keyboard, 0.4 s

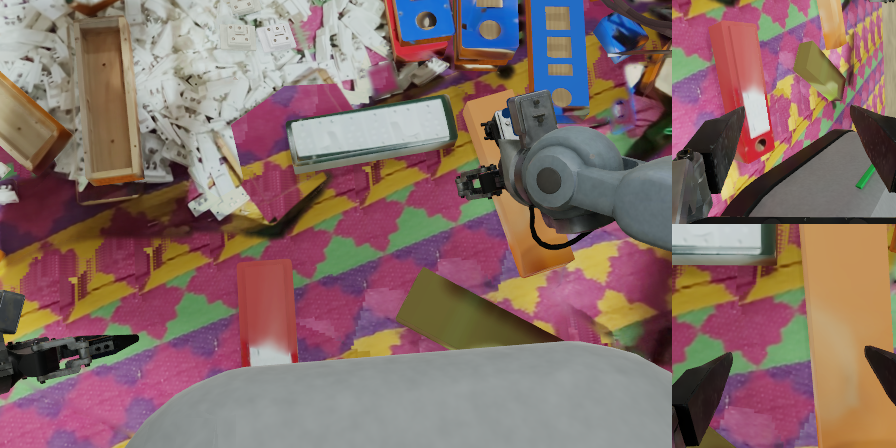R 214 1094 316, -8 96 26, 97 1 25, 87. L -245 942 83, 76 59 28, 63 -77 -7, 68. Camera 1201, 0 97 22, 100 0 0

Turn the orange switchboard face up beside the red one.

R> d20 f6 w14 i2 q1 x1 L> z2
